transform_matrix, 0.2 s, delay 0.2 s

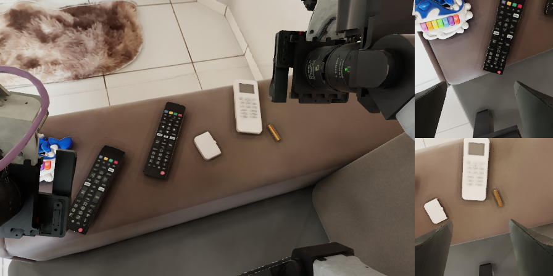R 295 -279 194, 62 -14 -77, -22 -98 0, 68. L 225 139 155, 55 -20 -81, -37 -93 -2, 82. Camera 68 5 578, 39 -26 -88, -30 -94 15
right matrix: 0.751 -0.216 0.623 0.295 -0.164 -0.976 -0.140 -0.279 0.639 0.003 -0.769 0.194; gripper: 0.068
left matrix: 0.751 -0.370 0.547 0.225 -0.315 -0.929 -0.196 0.139 0.581 -0.025 -0.814 0.155; gripper: 0.082

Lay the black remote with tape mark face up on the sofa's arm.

right matrix: 0.751 -0.216 0.625 0.295 -0.163 -0.976 -0.141 -0.279 0.640 0.004 -0.768 0.194
left matrix: 0.710 -0.387 0.588 0.233 -0.290 -0.922 -0.257 0.130 0.642 0.012 -0.767 0.180
